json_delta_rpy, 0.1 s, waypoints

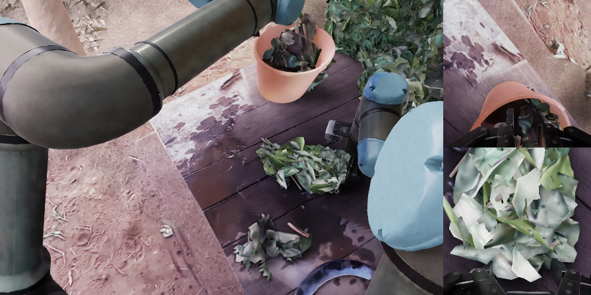R 495 -210 14, 0 0 -100, 97 -23 0, 69. L 770 69 238, 27 -7 -96, 96 -4 28, 27. Camera -11 -23 833, 55 16 -82, 17 -98 -8

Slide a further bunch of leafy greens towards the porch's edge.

{"right": {"position": {"x": 9.4, "y": 62.5, "z": 0.0}, "rotation": {"roll": 0.1, "pitch": 0.1, "yaw": 0.6}, "grip": 0.80}, "left": {"position": {"x": -64.7, "y": 80.1, "z": 20.0}, "rotation": {"roll": -1.8, "pitch": -16.2, "yaw": -1.8}}}
